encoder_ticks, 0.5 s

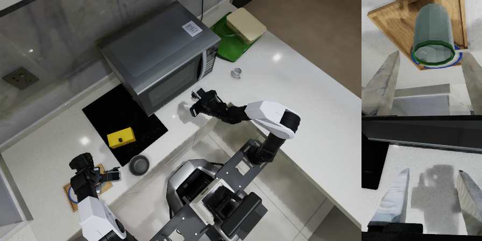R joints 16 106 -44 -28 -6 12, 419 -215 151, 82 15 -55, 9 -99 -13, 55. L joints -4 135 -105 53 15 116, 425 355 86, 17 29 -94, -87 49 -1, 68. Camera 164 69 926, 26 -23 -94, -66 -75 0
2232,3257,1548,1732,1985,2189,55,1997,3581,853,2652,2213,3367,68

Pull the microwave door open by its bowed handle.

2116,3242,1592,1643,2036,2122,56,1997,3581,853,2652,2213,3367,68
